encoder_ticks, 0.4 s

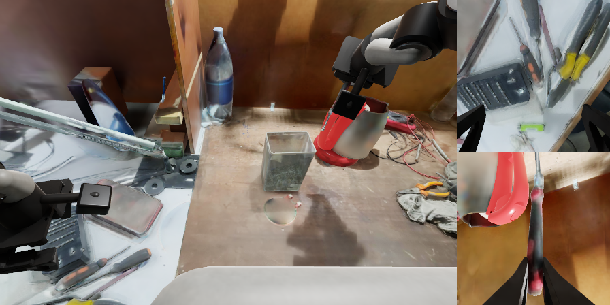R joints -108 60 -98 -109 -34 -4 -49, 525 -205 314, 64 -17 -75, 41 90 14, 13. L joints -106 111 -115 -134 -6 30 -68, 226 349 181, -1 5 -100, -97 -26 0, 89. Torso joints 640. Base. Camera 66 61 557, 70 0 -72, 0 -100 0
821,2731,929,808,1666,2008,1492,13,847,3312,742,522,1980,2390,1276,89,640,0,0,2048

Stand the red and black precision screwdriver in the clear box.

808,2712,921,791,1630,2023,1491,0,847,3312,742,522,1980,2390,1276,90,640,0,0,2048
